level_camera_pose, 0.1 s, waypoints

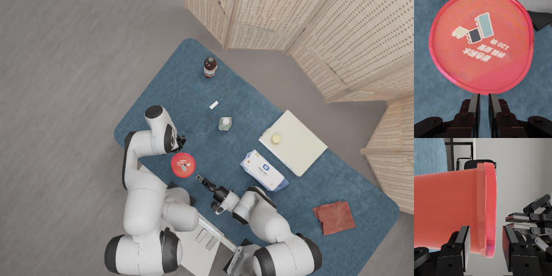R -32 1314 -140, -79 -2 61, 2 -100 -1, 28. L -143 1255 1, 15 89 -42, -94 0 -34, 9. Camera 1433, 0 100 4, 100 0 0
R492829215421498561502400499028 L464814250515589458406500466009

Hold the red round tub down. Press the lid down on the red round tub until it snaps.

R492829215421499562501400499027 L467812243515589458406500465009
